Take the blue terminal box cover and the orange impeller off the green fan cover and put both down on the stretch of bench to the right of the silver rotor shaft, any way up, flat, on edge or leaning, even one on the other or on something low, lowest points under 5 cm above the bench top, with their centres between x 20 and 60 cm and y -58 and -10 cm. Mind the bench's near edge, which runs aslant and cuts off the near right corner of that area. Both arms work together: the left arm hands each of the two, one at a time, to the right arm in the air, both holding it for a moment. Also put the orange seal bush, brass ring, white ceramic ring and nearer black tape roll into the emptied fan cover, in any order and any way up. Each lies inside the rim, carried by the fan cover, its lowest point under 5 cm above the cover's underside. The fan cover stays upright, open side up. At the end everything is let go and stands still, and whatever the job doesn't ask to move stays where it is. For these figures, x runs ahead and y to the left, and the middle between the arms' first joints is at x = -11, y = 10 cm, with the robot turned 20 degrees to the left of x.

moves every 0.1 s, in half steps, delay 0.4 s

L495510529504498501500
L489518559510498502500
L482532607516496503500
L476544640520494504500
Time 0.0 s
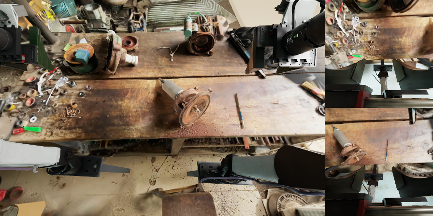C563 R574580322502587548600500497087 L396582330502589546600500497087

L472548664526492505500
L468546671529490505500
L467540675533490508500
L467536677533490508500
L471542676533490508500
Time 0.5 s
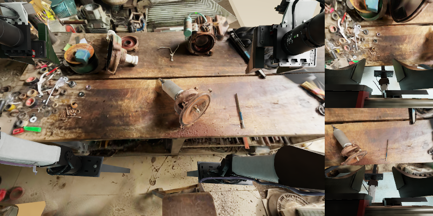C563 R574580322502587548600500497087 L394588344501587550600500498087

L473540676535492507500
L482544651533494506500
L488546628529494505500
L495536595524496504500
L499534571518496503500
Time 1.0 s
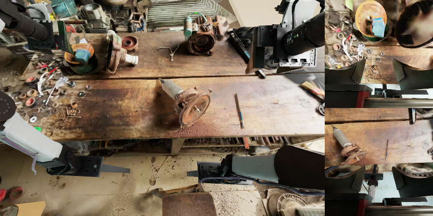C563 R574580322502587548600500497087 L388602373496581559600503502087

L500524545512498502500
L499516528508498501500
L500510520
L501508516
L502512513
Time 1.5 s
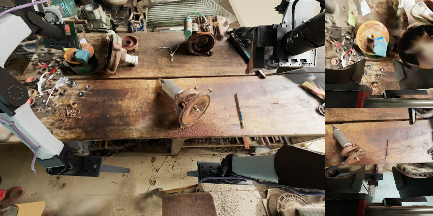C563 R574580322502587548600500497087 L386612390494574567600504504087

L502512513
L502512511
L503510507
L502504502
hold
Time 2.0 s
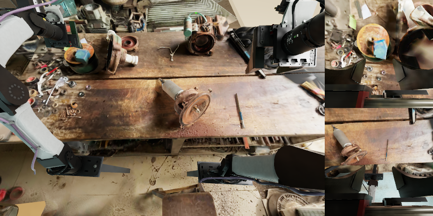C563 R574580322502587548600500497087 L386612393493572569600505505087

hold
hold
hold
L500528512498506500500
L499558526498512500500
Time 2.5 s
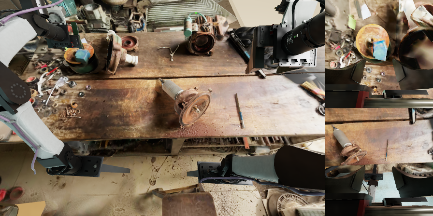C563 R574580322502587548600500497087 L386614394493572569600505505087

L498582530498512500500
L499596526498514500500
L501576516500512500500
L501550516506510499500
L501518516508510499500
L501502516508508499500
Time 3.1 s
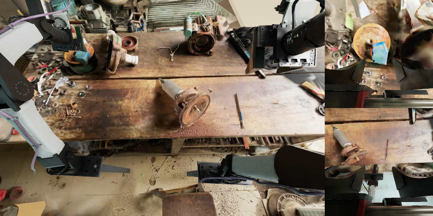C563 R574580322502587548600500497087 L386623396493573568600505504087

L502496513506508499500
L502498509504508499500
L501500504502508498500
L502502502500508498500
L504504501500506498500
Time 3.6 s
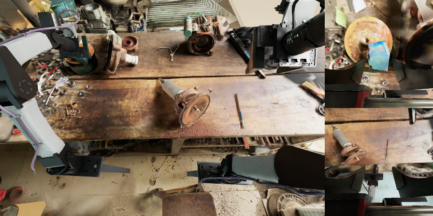C563 R574580322502587548600500497087 L386632398494573568600506502087

L502504500
hold
hold
L496502499
L496502499
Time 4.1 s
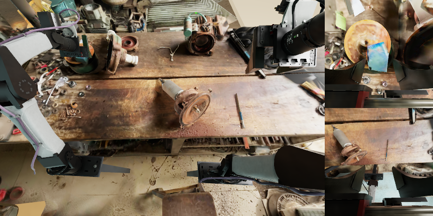C563 R574580322502587548600500497087 L387631399497572569600505499087

L496502499
L496500499
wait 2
L498500500500500500460
L498500500500500500460
L500500500500500500460
L500500500500500500460
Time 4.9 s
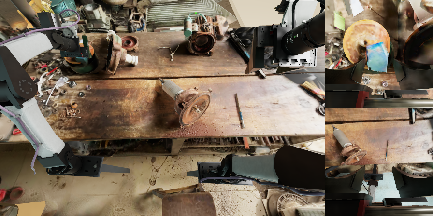C563 R574580322502587548600500497087 L387632399498572569600505498087

L500500500500500500460
L500500500500500500460
hold
hold
R481496505517480495500 L500470500
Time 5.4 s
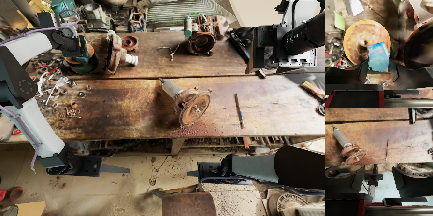C563 R574580322502587548600500497087 L387632399497572569600505498064

R464492510533460488500 L500438500
R434482516559432478500 L510400488500504500490
R414460527580408474500 L518368479500508500490
R404448537595394471500 L546366439500522498490
R399442548602388468500 L575362404501536496490
R394442556604384466500 L598356376503546494490
R390438555606382465500 L610354366505552493490
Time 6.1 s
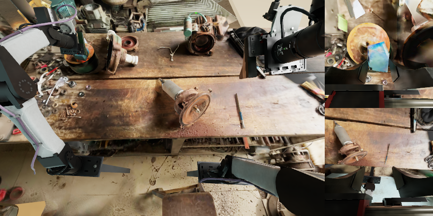C563 R569583321497581558599494515087 L387626399498572569600505498064

R385432550610380466500 L628372367503558492490
R381428541612378466500 L637394367499560492490
R380424531614378466500 L646416371498562491490
R378424520616378467500 L650426369497562493490
R373436513618378465500 L658430375497562493490
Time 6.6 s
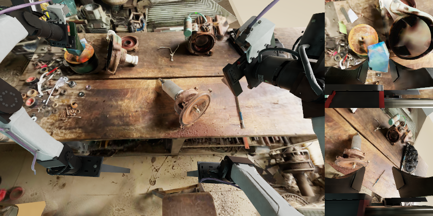C563 R552581326461548579570460559087 L397605385512571569598503480064

R367450504618380465500 L659432377499560494490
R355472493608400467500 L660436385499558494490
R352482485600422474500 L657434391503556492490
R378474475586450484500 L655428397505554493490
R412484484569472490500 L653422400508554491490
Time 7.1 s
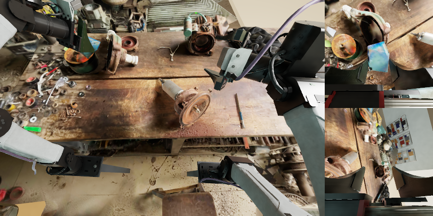C563 R532574334417519553515416552087 L425593367539570560584500446064

R456498498542488496500 L650418402510554490490
R480498507525498497500 L650430406506554491490
R496494509516500499500 L636450413501548494490
R497498504510500500500 L624464423499544496490
R496502501 L589474435496534497490
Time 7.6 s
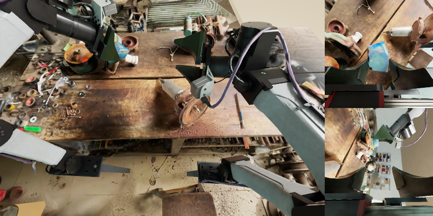C563 R507575332403514522487401509087 L457586352559569542559498419064

R496506501 L563472445498528498490
R496504499 L532474457498518498490
R498504500 L514476466498512498490
R498504500 L504480470498508500490
L503480472498508500490
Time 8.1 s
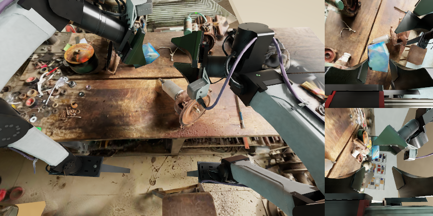C563 R506574333404513523487401501087 L484580341571566525534498406064

L503480474500506498490
L503480474500506498490
L502480476500506498490
L499480482
L498482487
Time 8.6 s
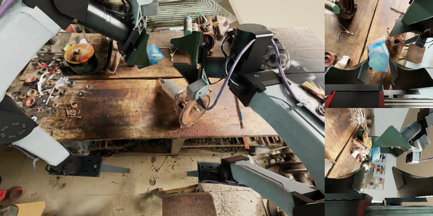C563 R506574333403513523487401499087 L486579339572566522531498405064

L497490493
L497494495
L496494497
L498492498
L498492498
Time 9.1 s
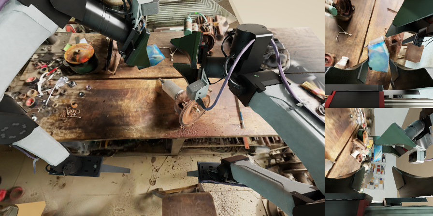C563 R506574333403513523487401500087 L487578337573566519528497404064

L498494498
L498494498
L498494498
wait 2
L502506502
L502506502
L502506502
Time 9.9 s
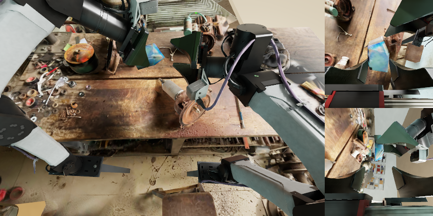C563 R506574333403513523487401500087 L486577336573565520528498404064

L502506502
L502504502
L502504502
L502504502
R475502505 L502504502
R451504511 L500504502
R430506517 L502504502
R428502527 L502502502
R438492529502508502500 L502502502
R447480531504508503500
R471464527507508505500
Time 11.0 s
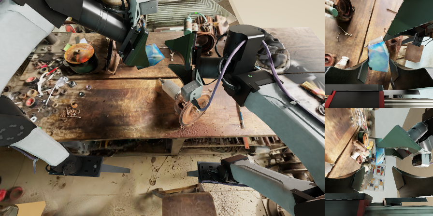C563 R500576333403514520486401500087 L486577336573565520528498404064

R490456523509508506500
R501456514509506506500
R502460511509504506500
R501460508509504506500
R501460508507502505500
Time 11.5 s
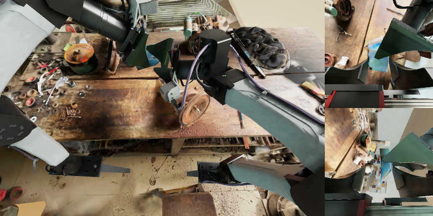C563 R488582335403517520484401503087 L486577336573565520528498404064

R501464506507502505500
R500476502
R502492500
hold
hold
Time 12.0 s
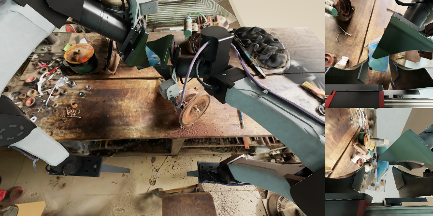C563 R488578337404515522485401501087 L487577336573565520528498404064

R502500498500500500460
R500500498500500500460
R500500498500500500460
R502500498500500500460
R500500498500500500460
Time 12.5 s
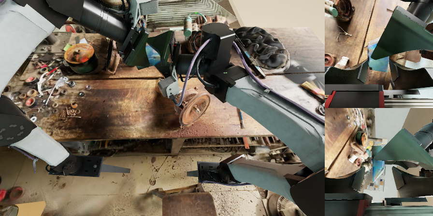C563 R488576337404513523486401500080 L487577336573565520528498404064

R500502498498500500472
R502502498500500500472
R500502498500500500472
hold
hold
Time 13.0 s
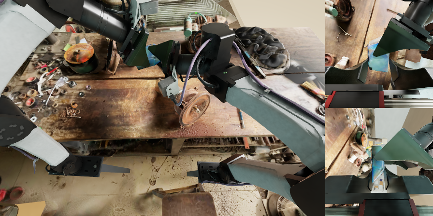C563 R488576337403513523486401499030 L487577336573565520528498404064

hold
hold
L500500502500500500514
L500500502500500500514
L500500502500500500513
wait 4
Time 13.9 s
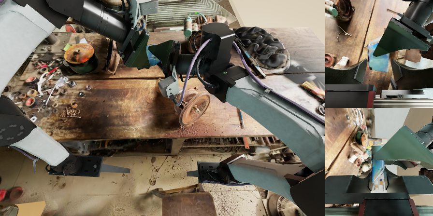C563 R488576337403513523486401500030 L487577336573565520528498404076

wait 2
L473476493
L446454486
R535500507489516506490 L401446484491474494500
R571502513477532514490 L360454486480450486500
R622500521461556523490 L343488489465418479500
R659494534451574532490 L348506496461396470500
R678494539442584538490 L365520514462382464500
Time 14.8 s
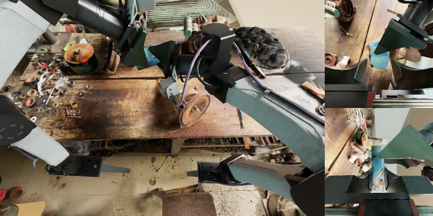C563 R488577337404513523486401500029 L484574336574564522529499404077

R681502542437588541490 L369528535462372462500
R684520538433588544490 L366532552465366461500
R687542533426590545490 L362532556467362461500
R687558521430590550490 L358536563469362458500
R687560510435590553490 L355540567472362456500
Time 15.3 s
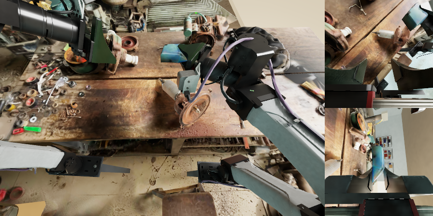C563 R514574339417507555507403523029 L454576336561564546573475436077

R686556496447588555490 L355548579476364453500
R684554485455588557490 L357554589481366452500
R678556474465588557490 L364568607487372451500
R671562467471588558490 L370582618491378450500
R667572458479588557490 L377586626497388451500
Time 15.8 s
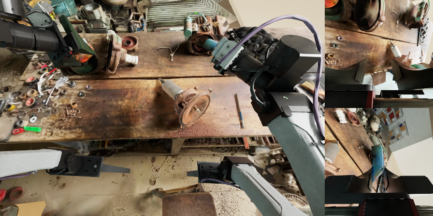C563 R551580344457516589551423539029 L427587346526570567585450518077

R664584451483586558490 L382578633504392454500
R660594446487586557490 L383574635510398457500
R660590446492586553490 L386568633514400458500
R660588448497586550490 L401560618518418469500
R660584446501586547490 L418554601518436479500
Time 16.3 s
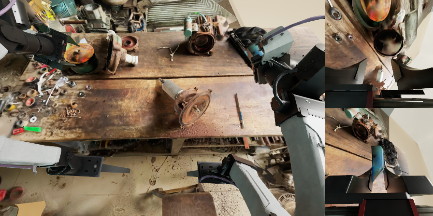C563 R586590339505526596587452509029 L403603365496575566533439572077

R660580446504586545490 L442546571516458489500
R659578446504586543490 L458538553513474496500
R648582450505578538490 L465516534512482500500
R638574458507572530490 L472504521508488503500
R615572473509552516490 L474502509504490503500
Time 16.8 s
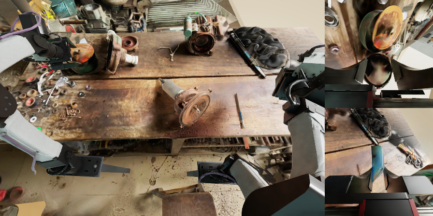C563 R617609327544541580590481460029 L389623385483578560482438576077

R595576483509536506490 L477508504502490502500
R571576491508520499490 L477510502500490502500
R552582491507512495490 L478510500499490504500
R534572494505506497490 L480512498497492504500
R527554499505504495490 L486512497498496502500
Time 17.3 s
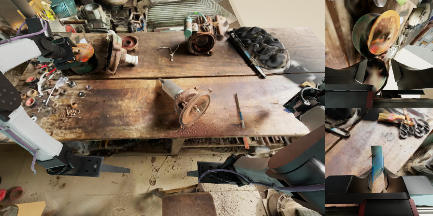C563 R640630316562557554566499425029 L387625390481575563477434571077

R524524504507502493490 L494508497
R520510504505502495490 L498504498
R516506501
R513512498 L503502496
R509514496 L503502496
